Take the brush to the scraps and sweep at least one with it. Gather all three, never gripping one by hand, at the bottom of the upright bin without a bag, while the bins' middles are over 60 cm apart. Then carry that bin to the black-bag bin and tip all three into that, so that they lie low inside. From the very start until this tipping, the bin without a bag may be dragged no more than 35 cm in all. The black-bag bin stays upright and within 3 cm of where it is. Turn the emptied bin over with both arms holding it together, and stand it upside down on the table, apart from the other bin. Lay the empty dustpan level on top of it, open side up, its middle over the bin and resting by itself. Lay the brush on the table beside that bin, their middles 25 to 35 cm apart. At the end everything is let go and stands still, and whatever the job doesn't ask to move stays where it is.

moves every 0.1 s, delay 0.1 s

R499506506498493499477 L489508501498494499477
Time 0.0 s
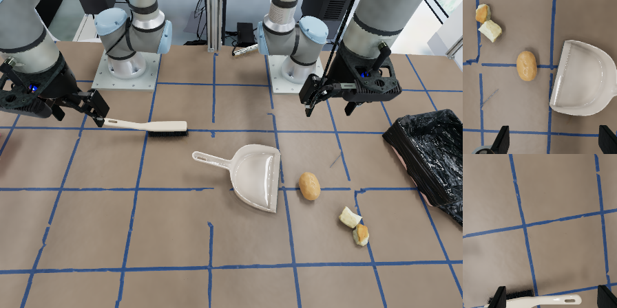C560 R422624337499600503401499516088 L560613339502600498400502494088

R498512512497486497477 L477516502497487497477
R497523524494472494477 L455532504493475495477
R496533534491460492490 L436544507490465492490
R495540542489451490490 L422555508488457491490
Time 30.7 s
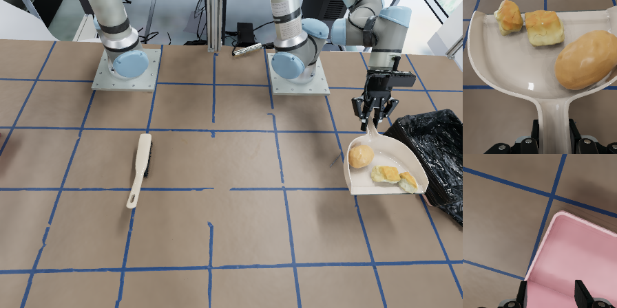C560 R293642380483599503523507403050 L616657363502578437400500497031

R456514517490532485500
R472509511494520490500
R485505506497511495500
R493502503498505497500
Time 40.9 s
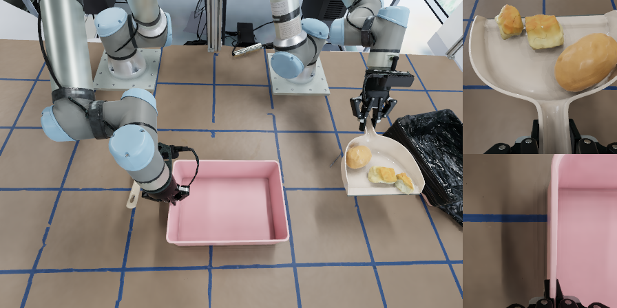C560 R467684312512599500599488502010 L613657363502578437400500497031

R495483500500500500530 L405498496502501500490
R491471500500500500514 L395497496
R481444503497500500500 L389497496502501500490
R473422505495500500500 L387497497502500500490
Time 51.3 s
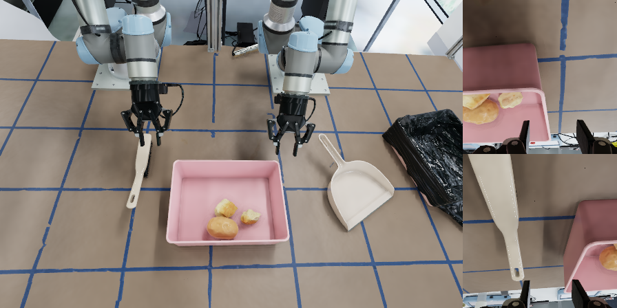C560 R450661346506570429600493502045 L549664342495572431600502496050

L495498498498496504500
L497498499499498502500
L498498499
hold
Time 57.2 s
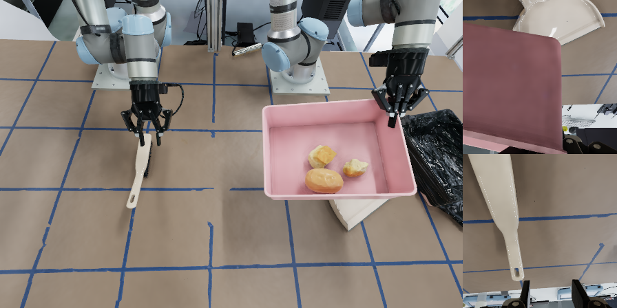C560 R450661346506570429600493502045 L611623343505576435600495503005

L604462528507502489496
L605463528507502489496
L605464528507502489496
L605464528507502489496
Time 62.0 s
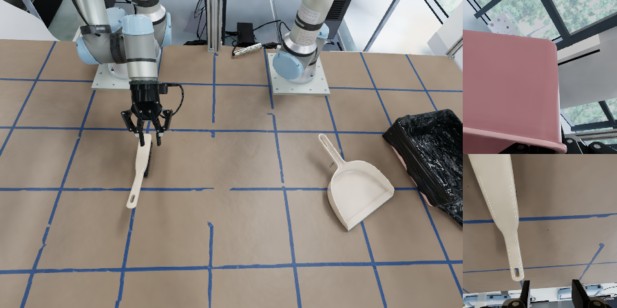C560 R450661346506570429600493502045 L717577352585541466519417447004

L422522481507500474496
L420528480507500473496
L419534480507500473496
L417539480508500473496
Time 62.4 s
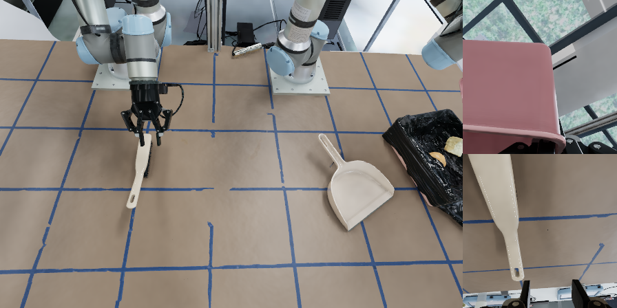C560 R450661346506570429600493502045 L699582347592523468501418442004

L417544480508500472496
L426541483507500476496
L436538486506500479496
L455528491504500485496
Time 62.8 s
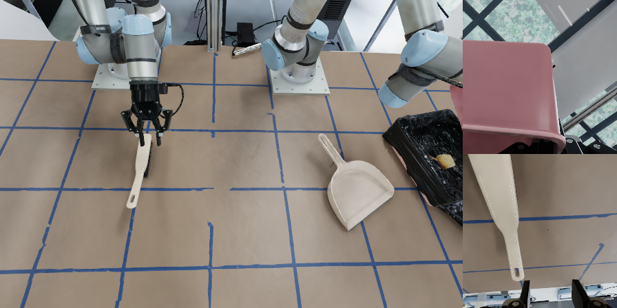C560 R450661346506570429600493502045 L680591342595504469482424437004

L471518495502500491496
L484511497501500495496
L492506498
L496503499
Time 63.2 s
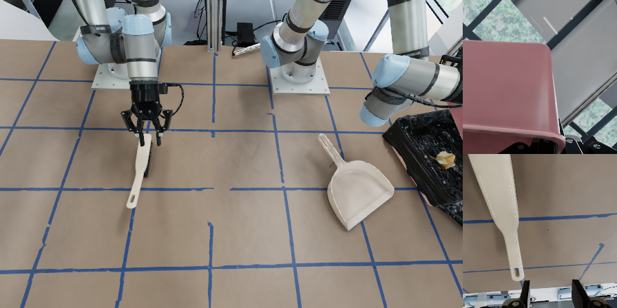C560 R450661346506570429600493502045 L672596340595495469475428436004

L498502499
hold
hold
hold
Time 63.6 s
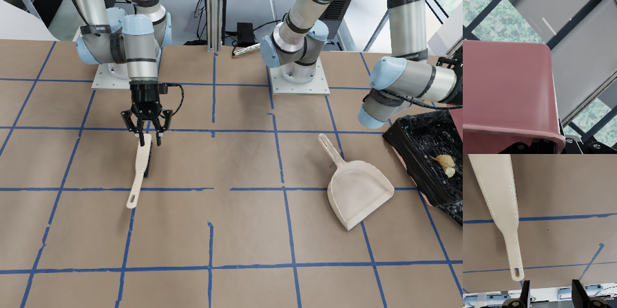C560 R450661346506570429600493502045 L671597340595495469475428436004

hold
hold
hold
hold
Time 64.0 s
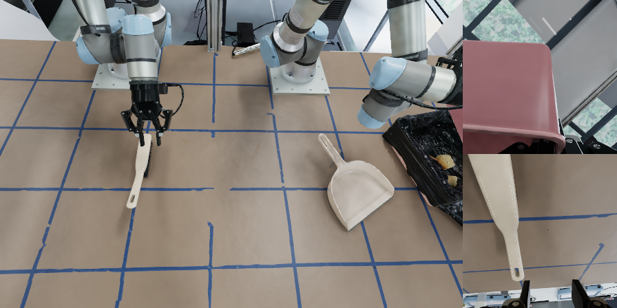C560 R450661346506570429600493502045 L671597340595495469475428436004

hold
hold
hold
hold
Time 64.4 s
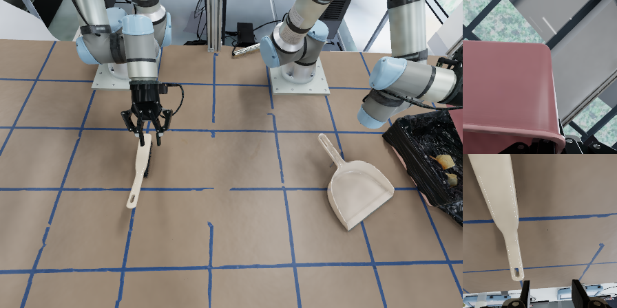C560 R450661346506570429600493502045 L671597340595495469475428435004

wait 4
L506488502499499504496
L513476503498498509496
L528454506496497518496
L540435509493495525496
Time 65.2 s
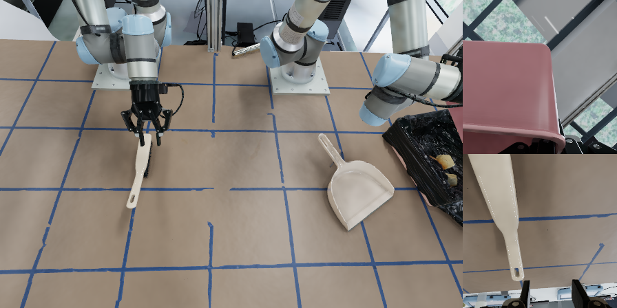C560 R450661346506570429600493502045 L672595340595497469477427436004

L552422513492494531496
L559415517490493534496
L553417519488493539496
L545420519487492542496
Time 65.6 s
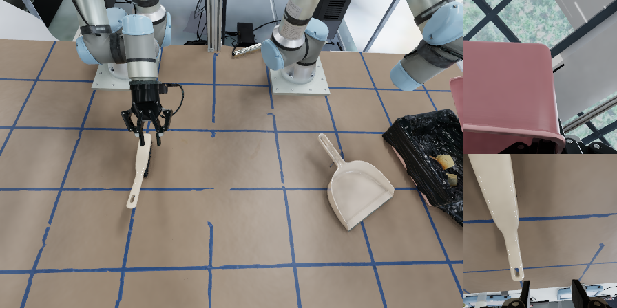C560 R450661346506570429600493502045 L684578342595517473497420440004

L510442514484493544496
L476462509481493546496
L441487503480493544496
L415508498480493541496
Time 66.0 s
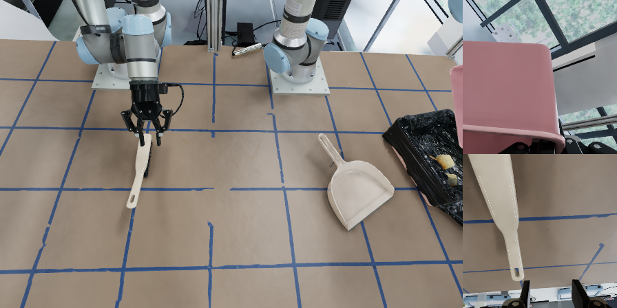C560 R450661346506570429600493502045 L689563344585545473528418451004

L401524494480494538496
L393535491481495535496
L391543490481495534496
L391550490482495533496
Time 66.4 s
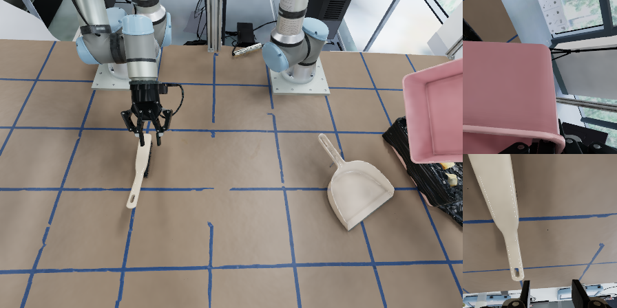C560 R450661346506570429600493502045 L668567343568565467556424467004

L393554491483495532496
L394557491483496531496
L396560491483496530496
L397563491483496530496
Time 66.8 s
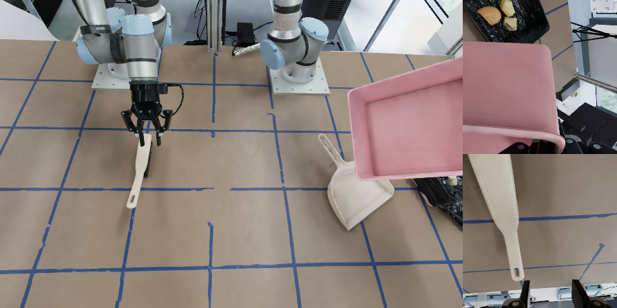C560 R450661346506570429600493502045 L645577341553575460574436478004

L399565491484496529496
L400566491484496528496
L401568492485496528496
L402569492485496527496
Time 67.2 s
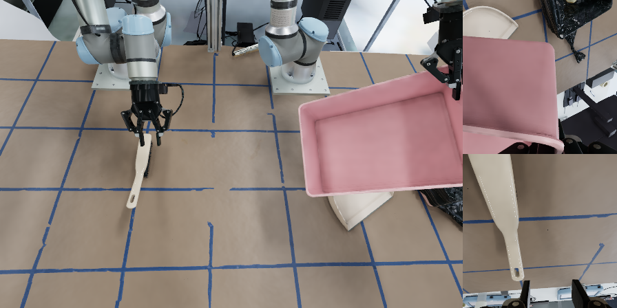C560 R450661346506570429600493502045 L618594338534579449589456490005

L403570491485497526496
L404570491485497526496
L404571491486497525496
L404571491486497524496
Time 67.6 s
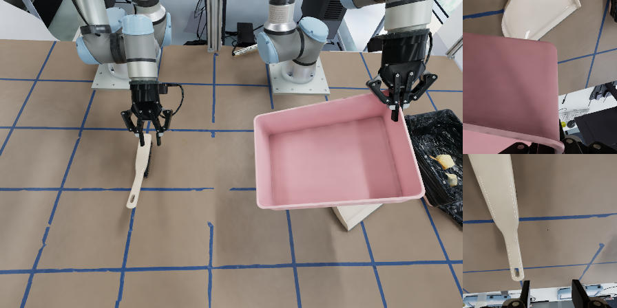C560 R450661346506570429600493502045 L595611335518577439597475498005

L405573490487497524496
L405573490487497523496
L409576490488497522496
L412579490488498521496
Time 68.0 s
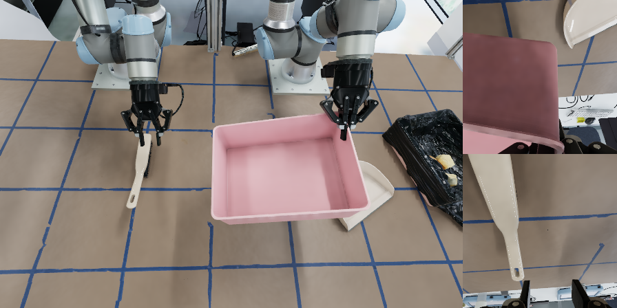C560 R450661346506570429600493502045 L572628332505572431600495502004

L422587492490498519496
L431594493491498516496
L449588496494499512496
L465580499496499508496
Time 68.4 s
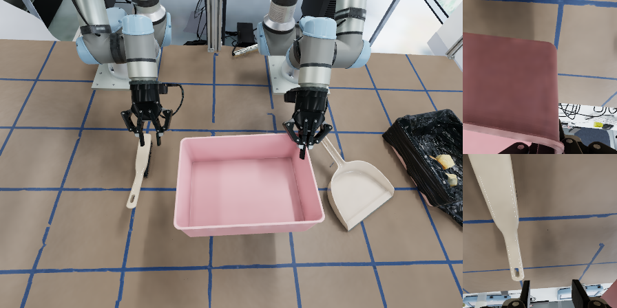C560 R450661346506570429600493502045 L553648329496565424599511504004

L479558501498500505496
L489538502
L494522501
L497512501
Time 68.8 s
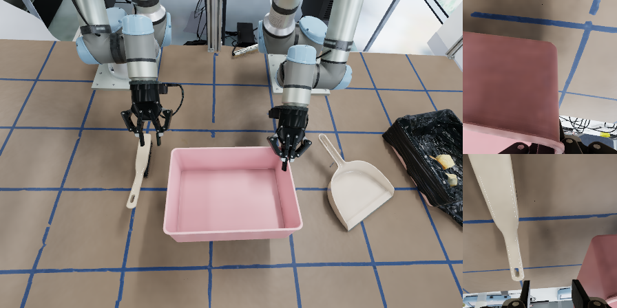C560 R450661346506570429600493502045 L547663329493563423599516504004

L498506501
L498504501
L498502501
hold
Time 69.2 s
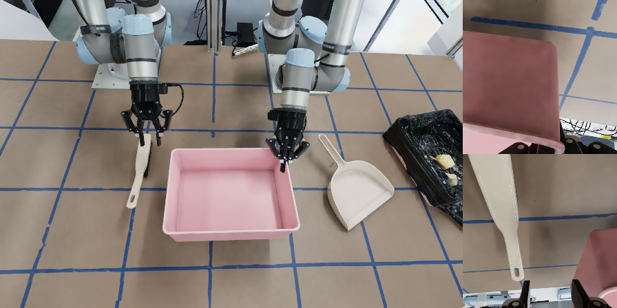C560 R450661346506570429600493502045 L547665329492563423599517504004

hold
hold
hold
hold
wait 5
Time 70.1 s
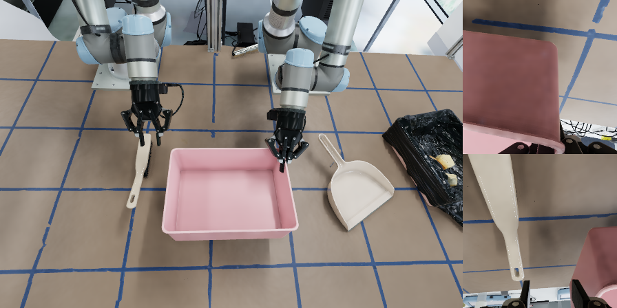C560 R450661346506570429600493502045 L546665329492563423599517503004

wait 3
R513493494498500500500
R525487488495500500500
R542489472492500499500
R555493459489500499500
R549508452491500499500
R539522450493500499500
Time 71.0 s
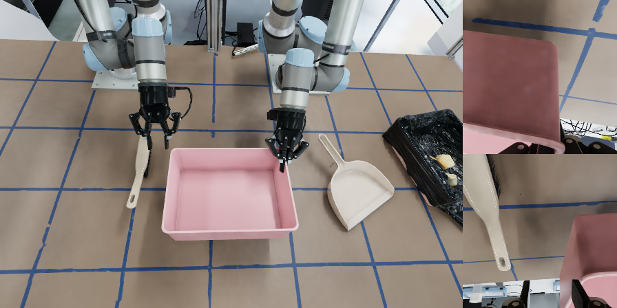C560 R458659340507566425600492502045 L546665329492563423599517503004

R526526458496500499500
R515525467
R508518478
R504511487
